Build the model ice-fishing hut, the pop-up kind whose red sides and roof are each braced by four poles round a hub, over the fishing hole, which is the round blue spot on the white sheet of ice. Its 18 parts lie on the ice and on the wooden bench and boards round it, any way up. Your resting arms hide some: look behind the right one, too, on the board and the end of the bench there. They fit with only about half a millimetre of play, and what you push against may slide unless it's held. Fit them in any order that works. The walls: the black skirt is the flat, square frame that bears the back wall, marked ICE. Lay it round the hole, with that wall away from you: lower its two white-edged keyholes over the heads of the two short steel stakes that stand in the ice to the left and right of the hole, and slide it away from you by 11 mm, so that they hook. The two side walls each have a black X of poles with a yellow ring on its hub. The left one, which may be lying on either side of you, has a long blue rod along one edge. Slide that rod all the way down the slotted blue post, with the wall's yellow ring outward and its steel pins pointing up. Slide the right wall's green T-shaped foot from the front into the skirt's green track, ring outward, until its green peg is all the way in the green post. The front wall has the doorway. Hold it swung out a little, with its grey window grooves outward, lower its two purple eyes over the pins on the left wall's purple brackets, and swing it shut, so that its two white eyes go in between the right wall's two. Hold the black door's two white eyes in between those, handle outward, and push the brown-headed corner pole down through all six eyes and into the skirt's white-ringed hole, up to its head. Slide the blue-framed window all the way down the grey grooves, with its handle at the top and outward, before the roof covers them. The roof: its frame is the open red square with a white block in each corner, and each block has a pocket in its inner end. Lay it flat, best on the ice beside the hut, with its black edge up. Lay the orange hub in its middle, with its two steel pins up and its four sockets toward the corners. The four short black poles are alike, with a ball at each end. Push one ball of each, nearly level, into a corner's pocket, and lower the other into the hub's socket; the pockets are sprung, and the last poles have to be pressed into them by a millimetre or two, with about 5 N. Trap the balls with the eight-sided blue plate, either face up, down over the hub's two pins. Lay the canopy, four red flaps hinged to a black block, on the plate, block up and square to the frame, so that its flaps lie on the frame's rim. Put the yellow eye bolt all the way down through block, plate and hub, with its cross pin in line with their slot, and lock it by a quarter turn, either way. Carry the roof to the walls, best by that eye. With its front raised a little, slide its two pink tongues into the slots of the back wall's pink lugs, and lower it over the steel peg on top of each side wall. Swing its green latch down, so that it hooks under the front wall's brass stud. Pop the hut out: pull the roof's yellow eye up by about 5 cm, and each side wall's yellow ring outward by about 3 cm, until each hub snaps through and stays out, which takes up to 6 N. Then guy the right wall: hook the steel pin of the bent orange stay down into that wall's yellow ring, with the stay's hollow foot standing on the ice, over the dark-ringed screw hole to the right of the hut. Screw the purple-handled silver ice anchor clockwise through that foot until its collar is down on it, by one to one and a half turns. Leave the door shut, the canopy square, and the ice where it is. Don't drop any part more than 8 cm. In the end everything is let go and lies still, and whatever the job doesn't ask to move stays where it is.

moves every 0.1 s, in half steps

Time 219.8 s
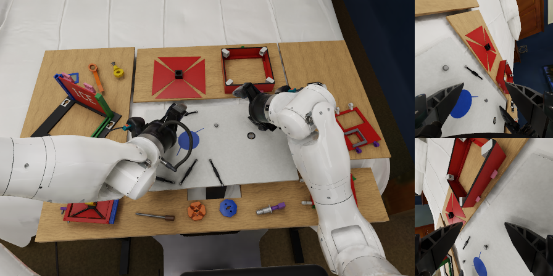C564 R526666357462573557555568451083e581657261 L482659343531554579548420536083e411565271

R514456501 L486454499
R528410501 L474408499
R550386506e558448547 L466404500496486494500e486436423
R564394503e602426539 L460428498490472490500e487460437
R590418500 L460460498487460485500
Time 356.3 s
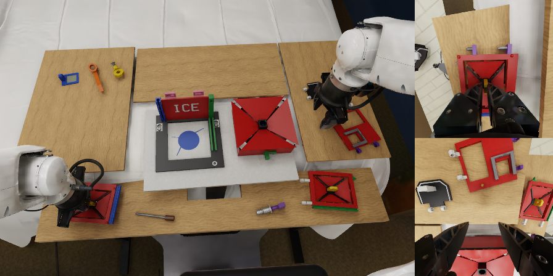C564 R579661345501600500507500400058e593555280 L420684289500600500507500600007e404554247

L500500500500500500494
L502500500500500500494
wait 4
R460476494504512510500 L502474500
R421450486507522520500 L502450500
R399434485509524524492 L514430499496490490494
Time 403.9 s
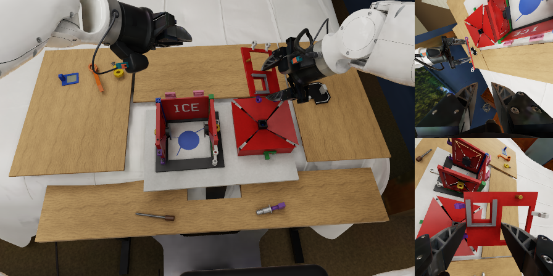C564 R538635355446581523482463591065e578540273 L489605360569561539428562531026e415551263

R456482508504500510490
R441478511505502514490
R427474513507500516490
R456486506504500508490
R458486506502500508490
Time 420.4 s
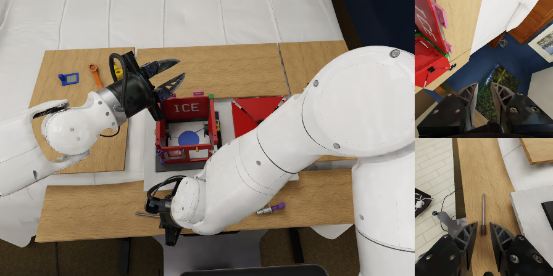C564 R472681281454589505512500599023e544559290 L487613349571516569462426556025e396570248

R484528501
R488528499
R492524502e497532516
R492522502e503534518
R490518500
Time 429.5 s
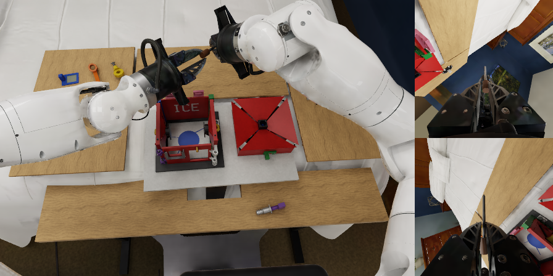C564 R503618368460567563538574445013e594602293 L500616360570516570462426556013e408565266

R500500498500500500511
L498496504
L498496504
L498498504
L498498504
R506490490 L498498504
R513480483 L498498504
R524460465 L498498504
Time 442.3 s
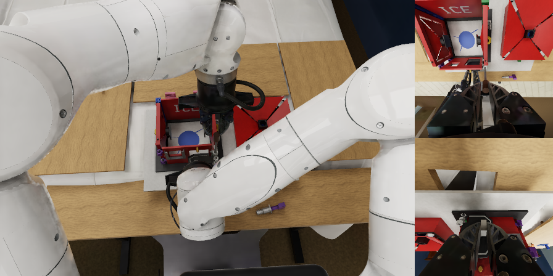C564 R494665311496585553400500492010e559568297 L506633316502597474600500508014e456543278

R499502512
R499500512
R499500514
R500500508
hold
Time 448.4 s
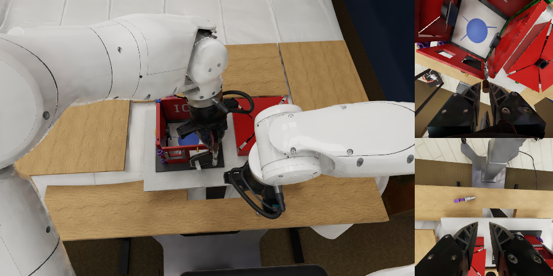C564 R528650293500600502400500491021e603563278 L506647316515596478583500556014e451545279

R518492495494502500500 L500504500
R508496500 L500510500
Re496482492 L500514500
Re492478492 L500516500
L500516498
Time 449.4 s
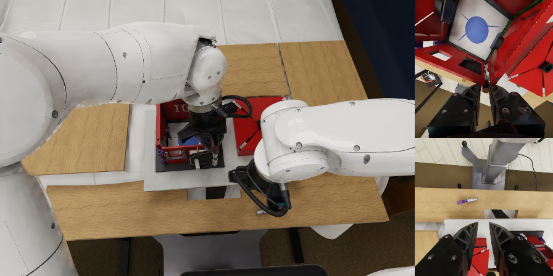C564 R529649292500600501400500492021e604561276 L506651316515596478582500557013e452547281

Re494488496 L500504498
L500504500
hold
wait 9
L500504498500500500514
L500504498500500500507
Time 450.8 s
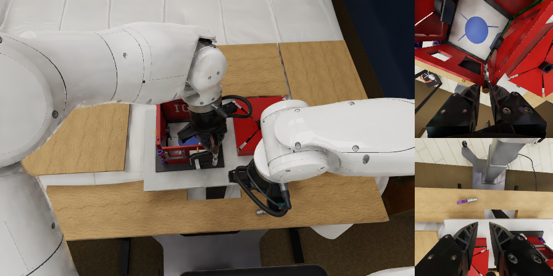C564 R529649292500600501400500492021e603559275 L506652316515597479582499557018e452547281

hold
hold
hold
hold
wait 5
L498478506
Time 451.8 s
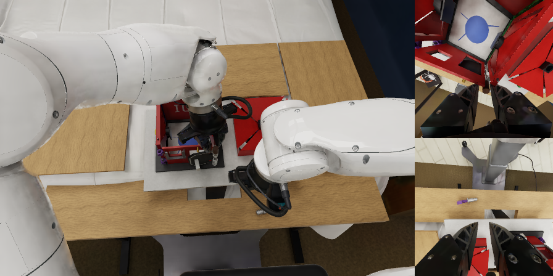C564 R529649292500600501400500492021e603559275 L506652316515596479582500557021e452547281

L494456510
L473440529502486494500
L452440538504472490500
L426462545506454490500
L418486542505446488500
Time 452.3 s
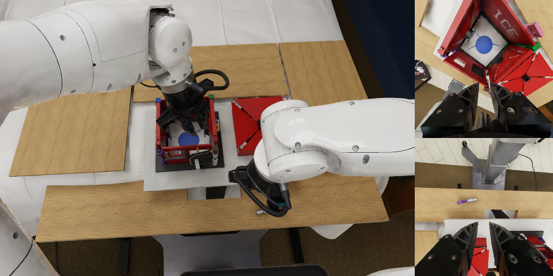C564 R529649292500600501400500492021e603559275 L495640324525596486566493575021e440544274

L412500540505444486500
L414502540505446486500
L414502540505446486500
L412504542507444486500
L412506542507444486500e432524461
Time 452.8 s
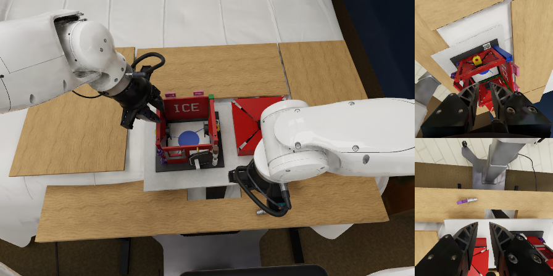C564 R529649292500600501400500492021e603559275 L474641334538592506524484596021e423545265

L414506540505444484500e436528463
L416506540505444484500
L414508542505446486500
L414510542505446486504
L410510546507444486500
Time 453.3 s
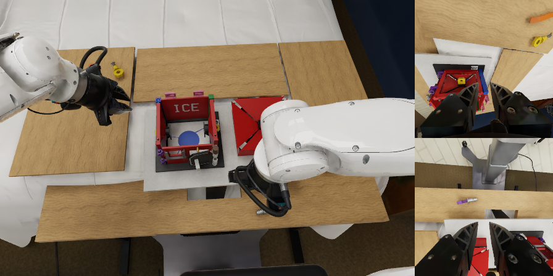C564 R529649292500600501400500492021e603559275 L450644347540585533467479592022e409553256

L410512544507444486500
L410512544507444486500
L410512544507444486500
L410516544505444484500
L410518542505444484500e472544491
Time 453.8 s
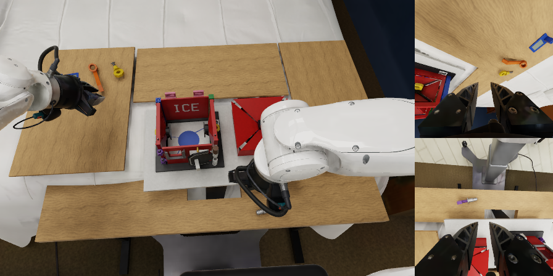C564 R529649292500600501400500492021e603559275 L426648358527579555424482562024e401561252

L410518544507446486500e476542495
L414516544507446486500
L410518544507444486500
L410520544507444486500
L410522546507444486500
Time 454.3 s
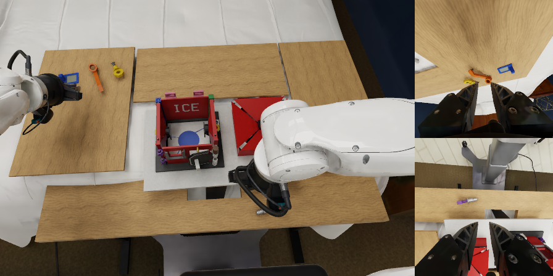C564 R529649292500600501400500492021e603559275 L403654369504573568402492515024e399570255

L410524546507446486500
L410526546507446486500
L423538552506458490500
L443546561506472494500
L468528539502486498500
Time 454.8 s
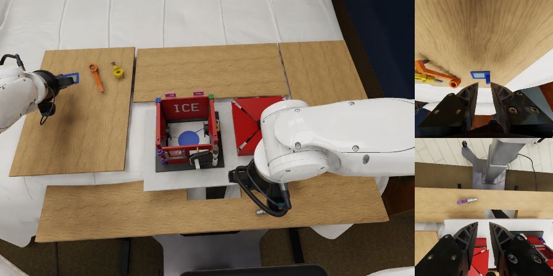C564 R529649292500600501400500492021e603559275 L386664380486571569402501479024e403578267

L485502513
L496492504
L498496504
L498496502
L500496502
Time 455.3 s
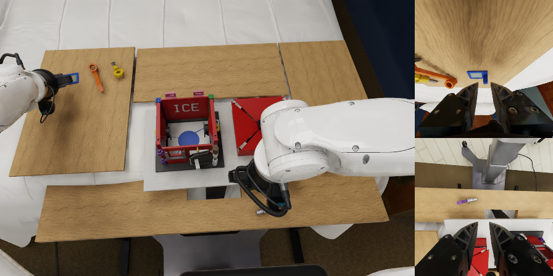C564 R529649292500600501400500492021e603559275 L385664381485571569402501478024e405579269

L500496502
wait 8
L497512514
L495522524
L493522520
L491516516
L495514516
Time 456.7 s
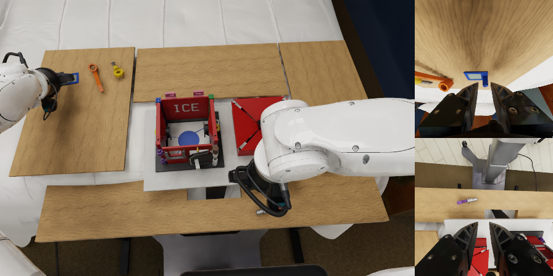C564 R529649292500600501400500492021e603559275 L384668386485571569402501478024e407583274

L497514514
L496512510
L498510506
L500508508
L500510508
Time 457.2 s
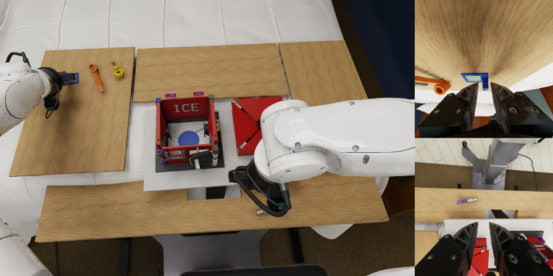C564 R529649292500600501400500492021e603559275 L383670388485571569402501478024e409586277

L498510508
L498510506
L500504504500500500477
L502502502500500500477
L502502500500500500489
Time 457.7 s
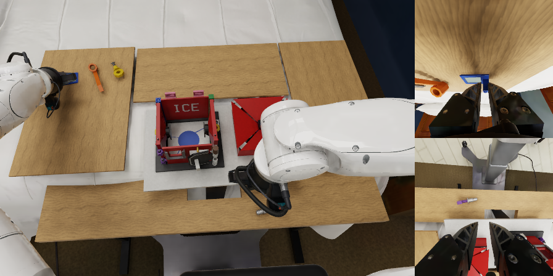C564 R529649292500600501400500492021e604560274 L382671390485571569402501478011e410586277

L502502500500500500490
L500502500500500500490
L500502500500500500490
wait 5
R471484523513494521500 L502476500
R444468545526490539500 L502450500
R435460553530490545500 L518426497508508508490
R435460553530488545500 L537422490511516517490
R436462551530488547500 L569434477517526525490
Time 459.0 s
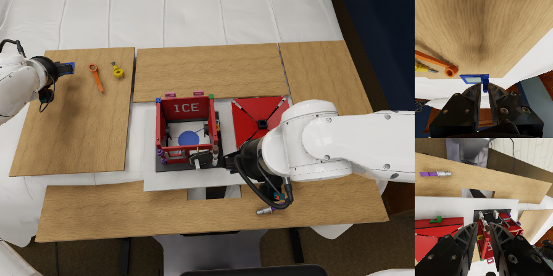C564 R514641304465591522407469479021e612566270 L387655389484564575401493485011e406578271

R436462551530490547500 L586444470522532533490
R438464549530490545500 L596462455522534533490
R438464549530488545500 L596462451525534531490
R438466549528488545500 L597466445523534531490
R439468553526490545500 L595468442522534533490
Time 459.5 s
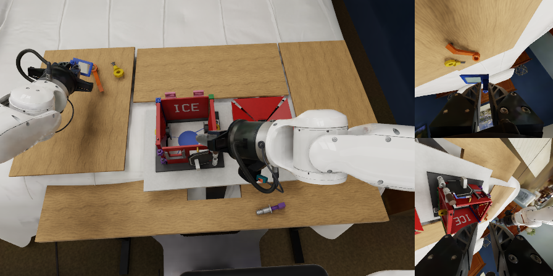C564 R496629318428558538431443456021e617576269 L409643378492541591408463509011e401569258

R469488531515496525500 L593470438524534533490e480498457
R496508508 L591476434524532533490e480502459
L591478432523532531490
L593478430523532531490
L588480428523530531490
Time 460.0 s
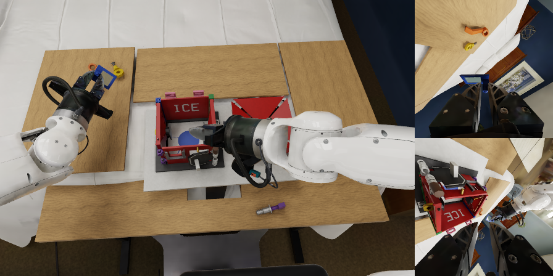C564 R494629320424552539435440453021e617579271 L432635362511519598429432521011e398568250

L588484426523532531490
L586486424523530531490
L582490422523528531490
L582492420521530531490
L580496420521528531490
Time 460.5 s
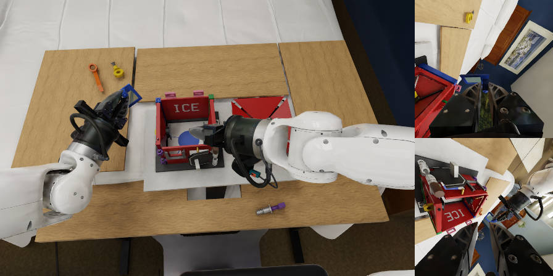C564 R494629320424552539435440453021e617579271 L454631343534504594459411519011e399564250

L578496420521528529490e508490508
L578500416519528529490
L574502415521526529490
L574504413519526527490
L570508411517526525490e541480558
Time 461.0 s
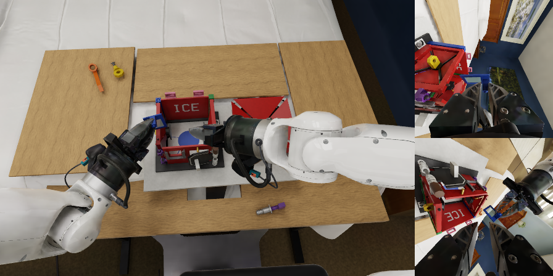C564 R494629320424552539435440453021e617579271 L473630322556499583488401507011e403562255

L568510409517524525490e549484570
L549538434511518519490
L528558461506510508490
L511538486e506540538
L506510496e509510516
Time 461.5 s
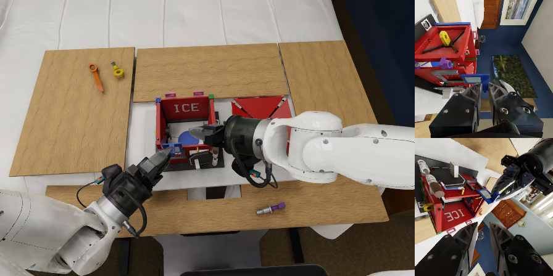C564 R494629320424552539435440453021e617579271 L482639310565500576499400500011e408567268

hold
hold
hold
L500500506
L499502512502502500490
L500502510e517496519
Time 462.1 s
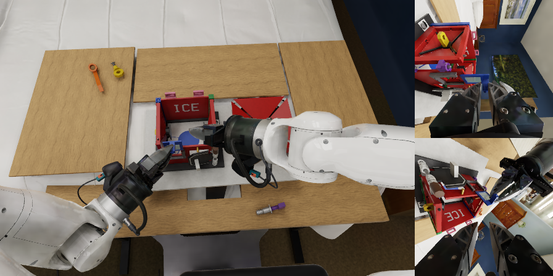C564 R494629320424552539435440453021e617579271 L482638312565499576500400499011e409567269

L500504504e519498521
L500508502
L500510502
L500510500
L500510500
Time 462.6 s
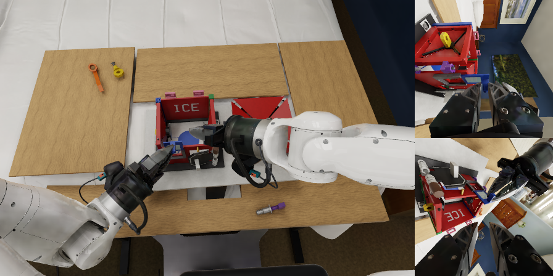C564 R494629320424552539435440453021e617579271 L482641312565499576500400499011e411568272

L500510500
L500506500
hold
hold
hold
L500510500
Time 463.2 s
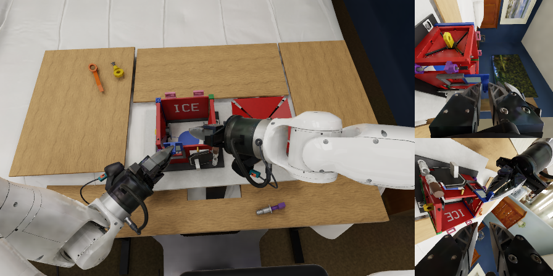C564 R494629320424552539435440453021e617579271 L482642312565499576500400499011e411570273

L500522500
L500528500
L500524498
L500516498
L500514500
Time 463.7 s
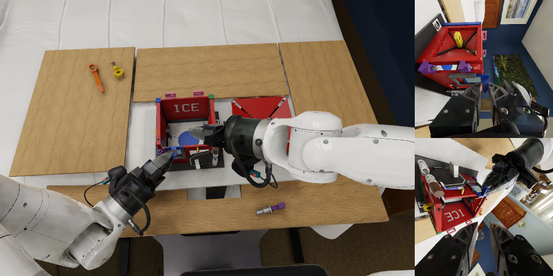C564 R494629320424552539435440453021e617579271 L482647312565499576500400499011e410576275

L500512500e509512512
L500512500e509512512
L500512500
L500512500
L500512500
